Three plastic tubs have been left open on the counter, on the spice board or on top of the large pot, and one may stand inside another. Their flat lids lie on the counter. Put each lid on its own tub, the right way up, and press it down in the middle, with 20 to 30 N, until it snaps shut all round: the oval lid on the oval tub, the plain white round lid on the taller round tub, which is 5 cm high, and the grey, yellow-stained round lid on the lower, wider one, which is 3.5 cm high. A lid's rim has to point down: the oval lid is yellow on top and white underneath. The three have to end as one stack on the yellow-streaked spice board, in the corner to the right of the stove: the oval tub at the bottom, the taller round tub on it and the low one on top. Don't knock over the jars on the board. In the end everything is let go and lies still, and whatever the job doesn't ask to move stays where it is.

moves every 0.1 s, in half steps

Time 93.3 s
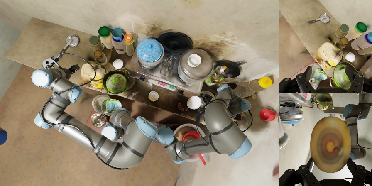C576 R597723287408468521475507403086 L388699331490589545582482554088

L284482462493486502500
L248488428493482502500
L277492434493484502500
L296504411494486500500
L288510385494486500500
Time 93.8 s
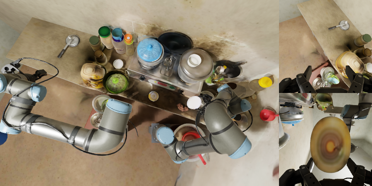C576 R597723287408468521475507403086 L340697316484591539576486564088

L314510397494488498500
L359516402496490499500
L381516406496492499500
L382518402498492499500
L452510457
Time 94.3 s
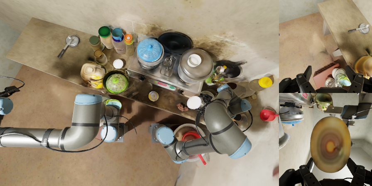C576 R597723287408468521475507403085 L307700293481592535571488570088

L489504490
hold
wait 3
R501504496504498495490
R509514486515490482490
R522530474529478462490
